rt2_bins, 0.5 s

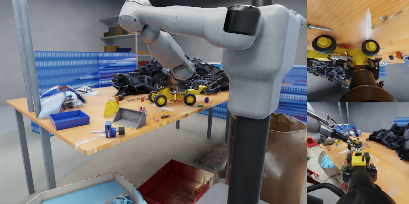R 381 -234 69, 60 62 -50, 71 -70 -1, 56. L 525 -63 84, 76 -42 -49, 47 88 -2, 78. Camera -249 853 295, 67 -71 -23, -73 -68 0

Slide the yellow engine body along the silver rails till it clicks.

0 135 135 128 128 128 128 210 128 129 127 128 128 128 149
